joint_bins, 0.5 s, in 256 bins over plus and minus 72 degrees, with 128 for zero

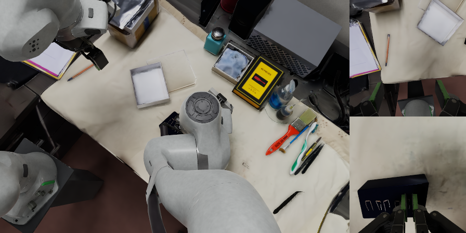R joints 13 6 19 -150 -4 155 47, 365 -64 57, 0 0 -100, -18 -98 0, 12. L joints -8 -29 3 -152 1 122 5, 371 268 242, 0 0 -100, -18 -98 0, 87. Camera 212 -93 997, 18 11 -98, 52 -85 0

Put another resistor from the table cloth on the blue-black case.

128 122 129 128 133 123 125 36 128 128 128 128 128 128 128 255
